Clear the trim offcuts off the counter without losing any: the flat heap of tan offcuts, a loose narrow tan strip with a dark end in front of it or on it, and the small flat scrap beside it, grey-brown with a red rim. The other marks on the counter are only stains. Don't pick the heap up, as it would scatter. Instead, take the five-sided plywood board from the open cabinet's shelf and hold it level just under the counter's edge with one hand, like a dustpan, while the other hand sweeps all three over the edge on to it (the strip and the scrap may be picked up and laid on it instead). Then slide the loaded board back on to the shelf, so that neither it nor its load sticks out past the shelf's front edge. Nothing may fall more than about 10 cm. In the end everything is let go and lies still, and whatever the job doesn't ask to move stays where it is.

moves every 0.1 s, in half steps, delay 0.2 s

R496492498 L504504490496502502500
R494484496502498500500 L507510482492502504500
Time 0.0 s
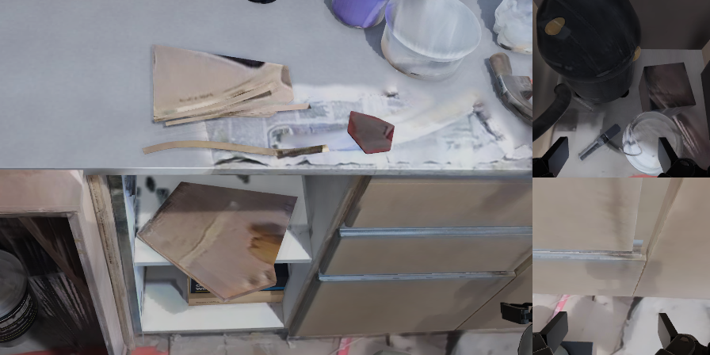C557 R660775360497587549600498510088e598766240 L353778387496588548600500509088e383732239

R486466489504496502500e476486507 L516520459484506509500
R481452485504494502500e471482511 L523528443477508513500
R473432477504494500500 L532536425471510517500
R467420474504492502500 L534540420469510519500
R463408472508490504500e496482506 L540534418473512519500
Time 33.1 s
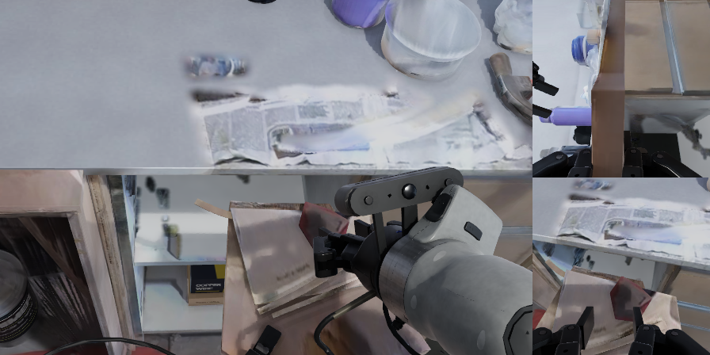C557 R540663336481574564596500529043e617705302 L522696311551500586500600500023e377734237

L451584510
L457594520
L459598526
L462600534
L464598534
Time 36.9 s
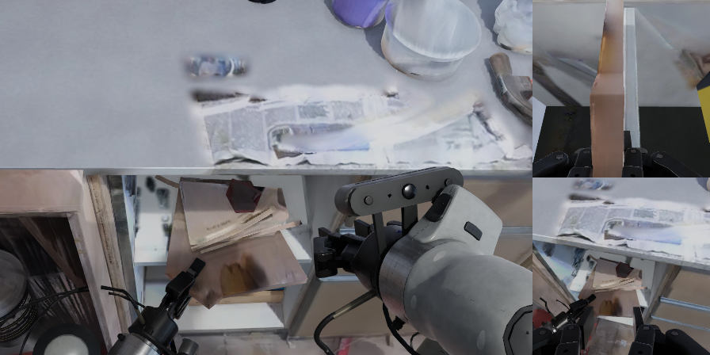C557 R540663336481574564596500529043e617705302 L500773372550500586500600500023e413782229

L498500500500500500523
L498500498500500500523
L498500496500500500523
L502502490500502500516
L509502478500502500507
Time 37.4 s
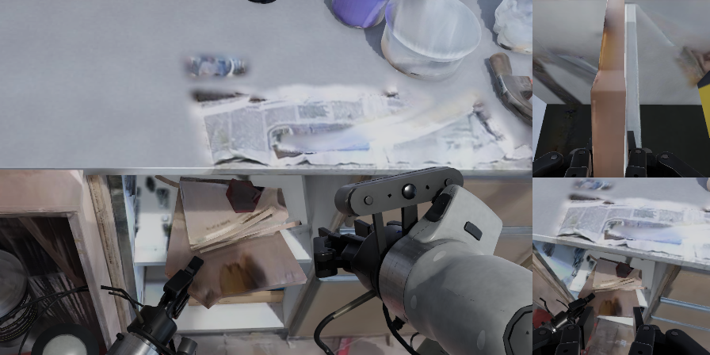C557 R540663336481574564596500529043e617705302 L499773372550500587500600500039e411782228

L515504469
L528504449498498500500e449476478
L539506438498494500500e441466477
L549504432498488502500
L551504434500484502500
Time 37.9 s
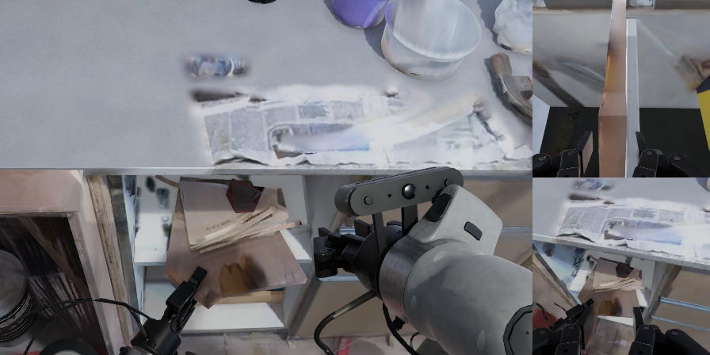C557 R540663336481574564596500529043e617705302 L504773363548499588501600500046e405778225

L552502452492482504500
L548498466486482505500
L535486490472482509500
L530478501466482508500e511354555
L525476511461482510500
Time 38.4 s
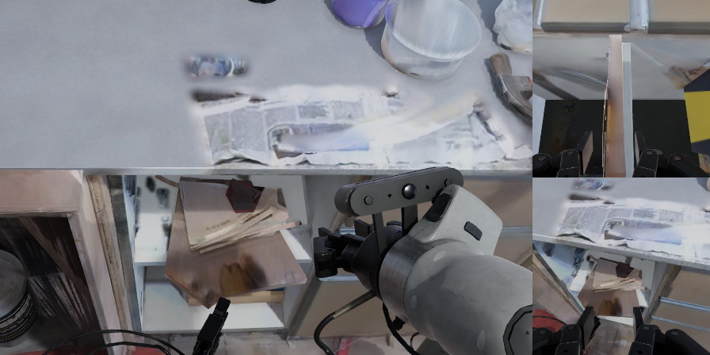C557 R540663336481574564596500529043e617705302 L514772351532510594498600491046e398762227

L527474513463482512500
L521480517474484509500
L519486521480488507500
L513496531492496504500
L508496536
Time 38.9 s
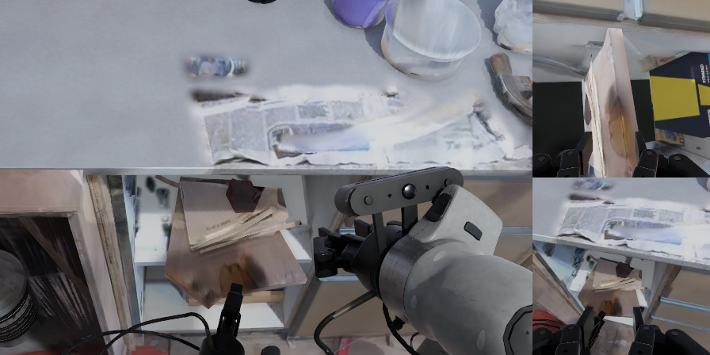C557 R540663336481574564596500529043e617705302 L517767356515539591493592461046e402736241

L500496552
L499496558
L501496562
L501496562
L501496560
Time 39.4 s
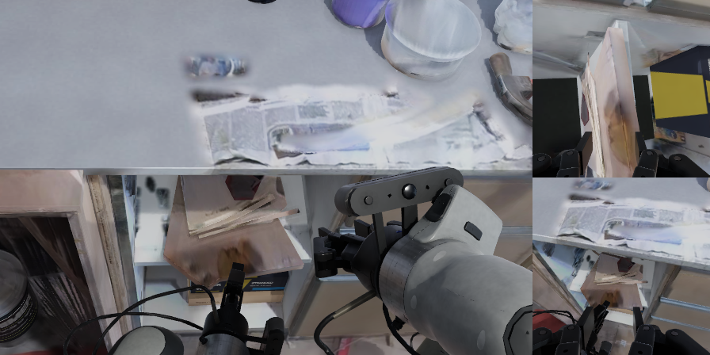C557 R540663336481574564596500529043e617705302 L517767368514541590493591460046e407733247

L503496560
L503496560
L503496562
L501496560
L501496558
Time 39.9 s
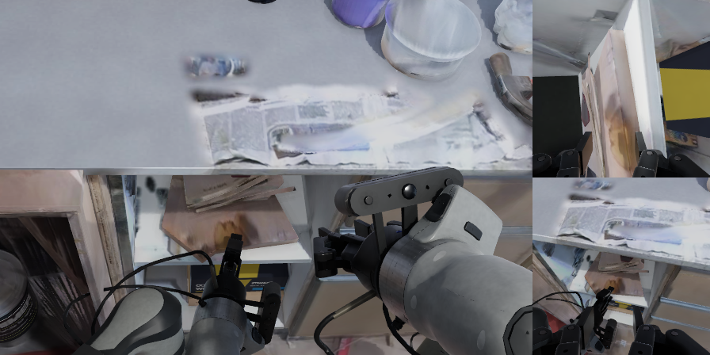C557 R540663336481574564596500529043e617705302 L516767383514541590493591460046e413731253

L504494542
L507496526
L508496510
L506496504
L506496504
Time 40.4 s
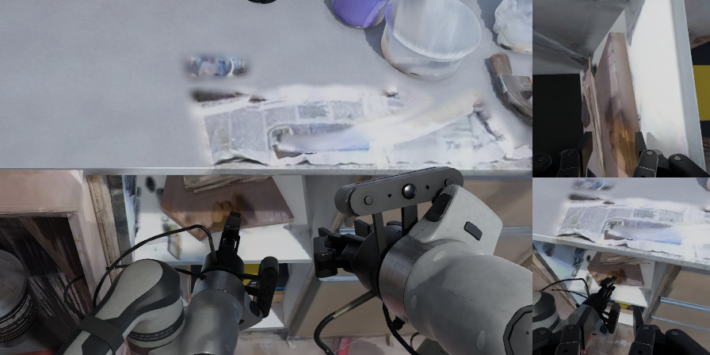C557 R540663336481574564596500529043e617705302 L515767392514541590493591460046e417730258

L506496504
L506496504
L506496504
L506496504
L504496504
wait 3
L500498494
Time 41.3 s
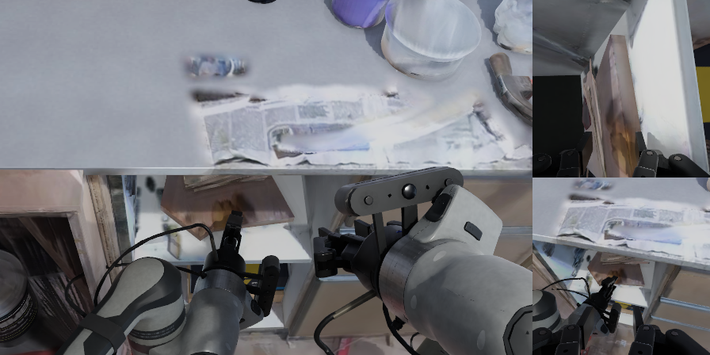C557 R540663336481574564596500529043e617705302 L516767392515540590493592460046e416730257

L500498490
L500494466
L497494444500498500500
L492490418502494500500
L490490409504492498500
L491490403504492498500
L489490403504492500500
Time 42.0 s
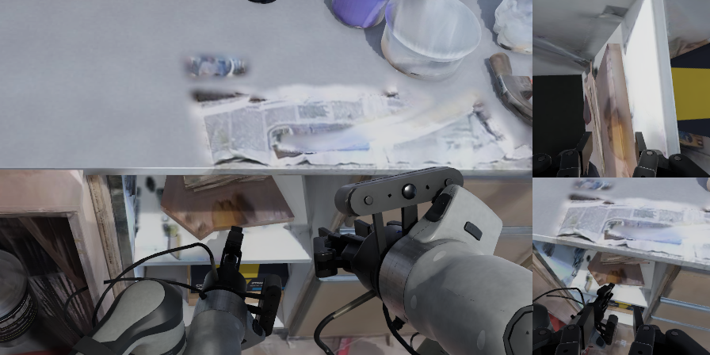C557 R540663336481574564596500529043e617705302 L516764378513539591495592462046e411732251

L488488407502492500500
L492488412502494498500
L493494438
L494498462502496500500
L495500488
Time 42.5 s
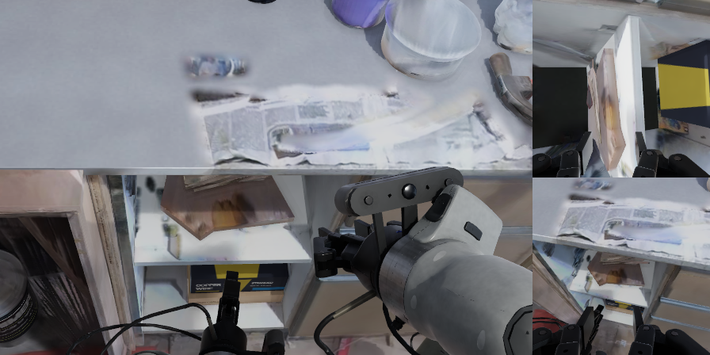C557 R540663336481574564596500529043e617705302 L514761355509536593497593464046e403737241

L500500494
L500502496
L500502496
L500504494
L500504494
L500504494
L500502496
L498502496
L498502496
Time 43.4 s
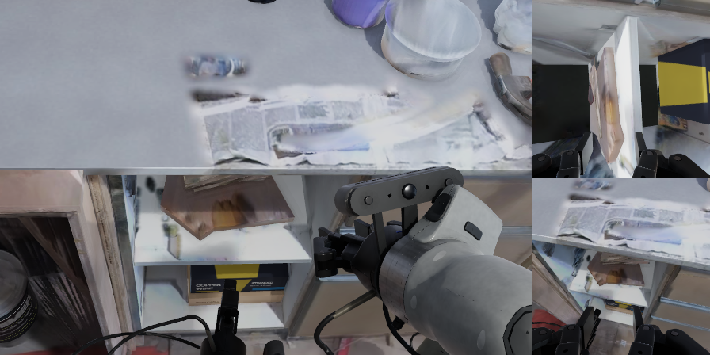C557 R540663336481574564596500529043e617705302 L514761354507535593497594465046e402738240

L498502496
L498502496
L498502496
hold
hold
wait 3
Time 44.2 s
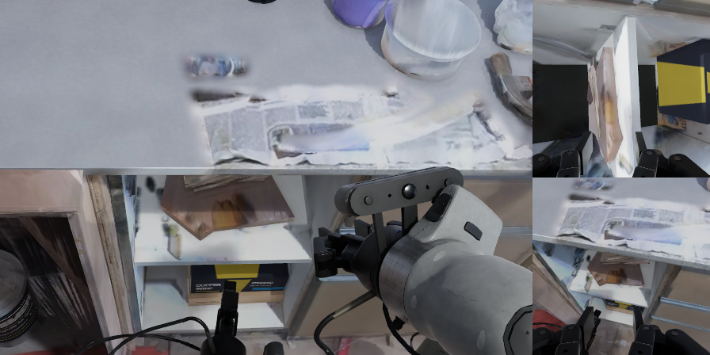C557 R540663336481574564596500529043e617705302 L514762353507535593497594465046e402738240

hold
hold
hold
hold
hold
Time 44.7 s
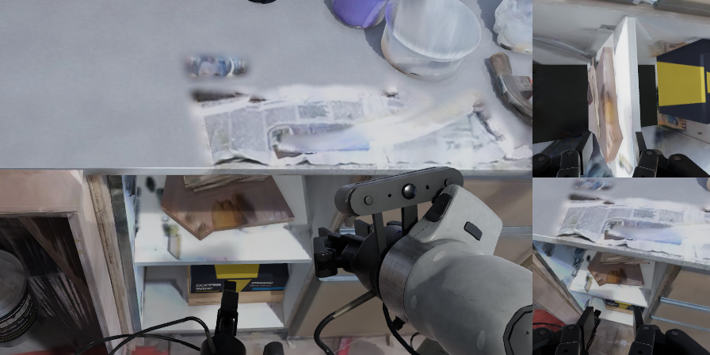C557 R540663336481574564596500529043e617705302 L514762353507535593497593465046e402738240

done
